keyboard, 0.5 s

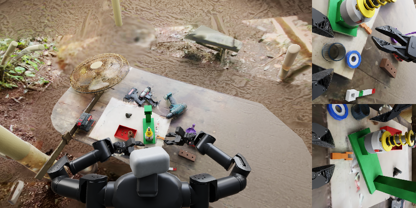R 100 1331 565, -71 64 29, 37 -1 93, 37. L -56 1325 466, 77 63 14, 17 1 -99, 67. Camera 1357, 2 83 55, 100 -2 0

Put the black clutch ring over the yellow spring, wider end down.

R> x1 L> d7 f6 w2
